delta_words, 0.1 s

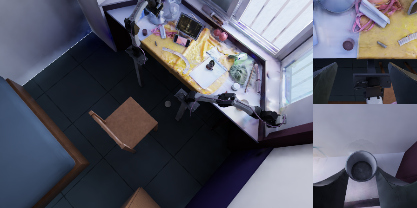R 951 1505 286, 90 34 -26, -28 -1 -96, 45. L -25 1340 1225, 32 89 32, 70 1 -71, 87. Camera 1650, 0 96 29, 100 0 0

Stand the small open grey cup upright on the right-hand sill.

R left 1 down 28 away 2 tipaway 1 ccw 1 tipleft 2 close 45 L right 0
